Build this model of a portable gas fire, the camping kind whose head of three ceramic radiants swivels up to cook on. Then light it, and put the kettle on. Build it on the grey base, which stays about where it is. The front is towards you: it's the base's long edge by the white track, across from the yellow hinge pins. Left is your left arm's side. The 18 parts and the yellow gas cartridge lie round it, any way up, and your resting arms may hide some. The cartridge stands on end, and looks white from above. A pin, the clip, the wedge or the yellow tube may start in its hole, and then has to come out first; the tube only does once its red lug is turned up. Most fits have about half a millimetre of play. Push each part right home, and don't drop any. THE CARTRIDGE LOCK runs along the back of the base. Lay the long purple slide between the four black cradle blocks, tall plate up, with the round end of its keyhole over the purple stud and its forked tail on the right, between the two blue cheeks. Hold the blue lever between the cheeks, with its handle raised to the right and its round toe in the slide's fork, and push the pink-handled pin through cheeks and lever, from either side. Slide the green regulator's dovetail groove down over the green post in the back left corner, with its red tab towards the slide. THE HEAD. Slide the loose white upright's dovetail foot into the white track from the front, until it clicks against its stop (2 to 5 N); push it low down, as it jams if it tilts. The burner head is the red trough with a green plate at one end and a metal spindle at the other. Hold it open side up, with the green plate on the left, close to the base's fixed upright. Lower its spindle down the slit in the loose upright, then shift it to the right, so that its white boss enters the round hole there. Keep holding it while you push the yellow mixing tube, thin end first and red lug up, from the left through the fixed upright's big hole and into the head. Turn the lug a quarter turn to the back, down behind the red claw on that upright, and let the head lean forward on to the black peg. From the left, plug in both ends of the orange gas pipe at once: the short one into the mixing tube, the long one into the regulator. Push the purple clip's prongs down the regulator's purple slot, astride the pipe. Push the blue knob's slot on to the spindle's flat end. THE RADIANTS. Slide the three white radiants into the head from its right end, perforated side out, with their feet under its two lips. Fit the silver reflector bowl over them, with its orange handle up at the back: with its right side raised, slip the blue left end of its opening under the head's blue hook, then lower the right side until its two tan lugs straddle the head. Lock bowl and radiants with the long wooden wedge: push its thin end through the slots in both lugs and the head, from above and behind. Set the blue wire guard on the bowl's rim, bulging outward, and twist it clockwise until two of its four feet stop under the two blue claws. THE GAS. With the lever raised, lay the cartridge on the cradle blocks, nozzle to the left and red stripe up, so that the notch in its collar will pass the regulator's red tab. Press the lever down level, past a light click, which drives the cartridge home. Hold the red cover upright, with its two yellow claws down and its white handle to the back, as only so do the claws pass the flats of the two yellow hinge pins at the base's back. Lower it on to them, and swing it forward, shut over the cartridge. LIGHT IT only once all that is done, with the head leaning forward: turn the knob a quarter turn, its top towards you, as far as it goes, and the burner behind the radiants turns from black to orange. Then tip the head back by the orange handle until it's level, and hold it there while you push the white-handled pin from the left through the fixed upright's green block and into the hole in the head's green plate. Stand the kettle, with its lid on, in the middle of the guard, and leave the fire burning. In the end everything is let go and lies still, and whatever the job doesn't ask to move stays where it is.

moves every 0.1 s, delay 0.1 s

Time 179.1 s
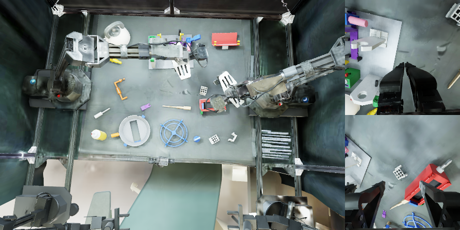C580 R551732318466590526552541425063 L509737346509598519528516405000

R517511469495511511500 L514487462513519496500
R515512471496511511500 L514487462513519495500
R513513477496511511500 L514488464514519495500
R512515481496511510500 L514489464514519495500
R509516487497509509500 L513490465514519495500
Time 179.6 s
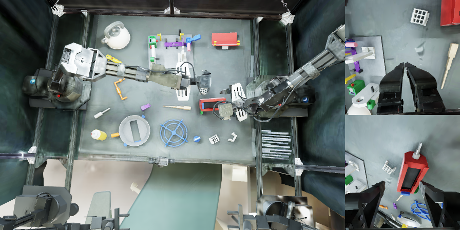C580 R555734307453584527523541412063 L515734329522592533501533406000

R508516491498508508500 L512492467514518495500
R506514494500505505500 L512493470514518495500
R506511496501503503500 L512495473513518496500
R505509498 L508498483509513498500
R506508499 L506500486509512498500
